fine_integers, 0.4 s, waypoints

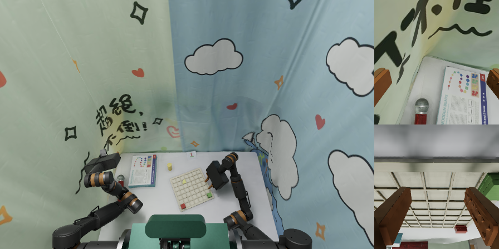R 399 -145 38, -17 45 -88, -93 -36 0, 40. L 455 395 301, 78 12 -61, 23 -97 10, 72. Camera -71 -40 1174, 64 2 -76, 0 -100 -2
39915,-14533,3843,-23087,15837,5821,3977,45484,39477,30082,-27859,-3944,-13804,7200

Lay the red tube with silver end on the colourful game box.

39913,-14538,3843,-23084,15841,5823,3916,43092,38637,20318,-28313,-3287,-7005,6254
